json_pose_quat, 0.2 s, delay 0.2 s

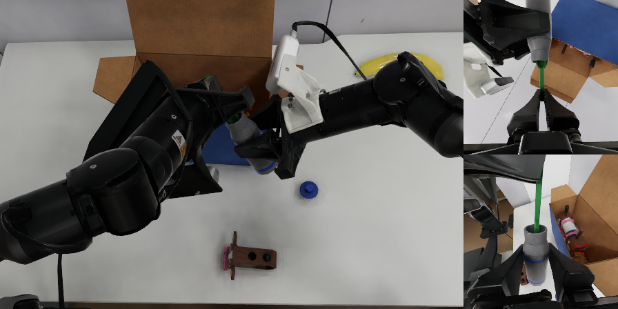R 266 -10 271, 1 85 -53, 96 -16 -24, 40. L 293 37 361, 81 -29 -52, 3 89 -45, 7. Camera -11 -21 851, 40 5 -92, 1 -100 -5
{"right": {"position": [0.266, -0.010, 0.271], "rotation": [0.386, -0.705, -0.520, -0.290], "gripper": 0.040}, "left": {"position": [0.293, 0.037, 0.361], "rotation": [0.443, -0.093, 0.866, -0.213], "gripper": 0.007}}

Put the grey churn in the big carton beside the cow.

{"right": {"gripper": 0.029}, "left": {"position": [0.287, 0.029, 0.348], "rotation": [0.441, -0.091, 0.867, -0.214], "gripper": 0.000}}
